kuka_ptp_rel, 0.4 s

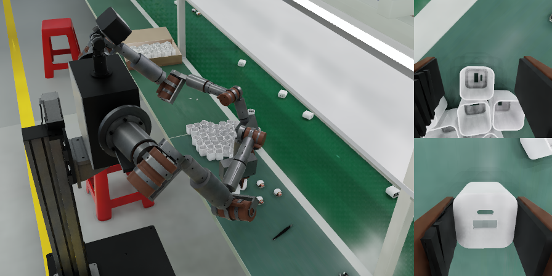R joints -56 87 63 -85 25 108 -46, 419 -107 81, 1 11 -99, 100 0 1, 34. L joints -136 -86 148 -66 -39 69 -17, 592 84 87, 19 -31 -93, -70 -71 9, 48. Camera -241 -1458 1342, 30 77 -56, 93 -37 0

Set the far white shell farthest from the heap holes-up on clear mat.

R: PTP_REL {A1 1.54, A2 1.47, A3 -1.86, A4 2.70, A5 -2.46, A6 0.91, A7 0.48}
R: GRIP(29.4)
L: PTP_REL {A1 1.09, A2 -2.34, A3 -1.59, A4 -0.08, A5 5.80, A6 2.96, A7 0.77}
